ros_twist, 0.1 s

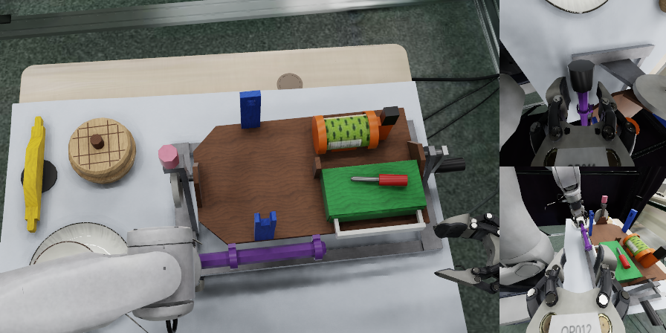R 299 -205 247, 13 99 -9, 99 -13 0, 55. L 339 151 103, 26 -1 -97, 97 4 26, 51. Camera 129 62 1014, 37 -3 -93, -7 -100 0

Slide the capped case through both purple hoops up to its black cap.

right_twist: {linear: {x: 0.000, y: 0.000, z: 0.000}, angular: {x: 0.00, y: 0.00, z: 0.00}}
right_gripper: {position: 0.056}
left_twist: {linear: {x: -0.005, y: 0.187, z: 0.011}, angular: {x: 0.02, y: -0.02, z: -0.01}}
left_gripper: {position: 0.052}
